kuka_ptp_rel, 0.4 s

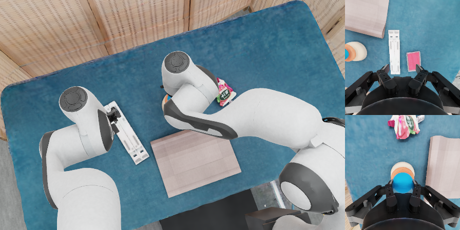R joints 7 32 20 -105 -15 135 77, 583 29 106, 0 0 -100, -100 -6 0, 50. L joints 12 6 -6 -131 1 137 122, 523 302 170, 0 0 -100, -32 95 0, 80. Camera 250 125 1206, 24 -6 -97, -25 -97 0

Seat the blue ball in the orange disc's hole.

R: PTP_REL {A1 0.04, A2 0.02, A3 -0.05, A4 0.02, A5 0.02, A6 -0.05, A7 -0.02}
R: GRIP(85.0)
